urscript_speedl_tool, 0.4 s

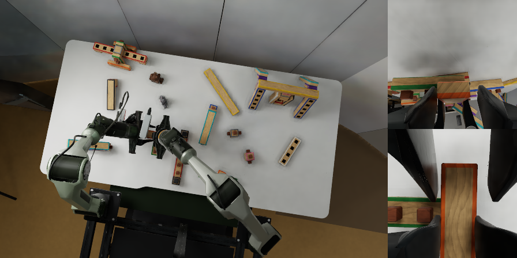R -138 1221 108, -29 95 14, 17 -9 98, 31. L -173 1225 118, 67 74 -5, 17 -10 98, 46. Camera 1295, 0 99 11, 100 0 0

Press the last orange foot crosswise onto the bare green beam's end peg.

speedl(in_tool([0.000, 0.000, 0.000, 0.00, 0.00, 0.00]), a=5) # right
rq_move(255) # right
speedl(in_tool([0.001, -0.001, -0.001, 0.00, 0.00, 0.00]), a=5) # left
rq_move(138) # left
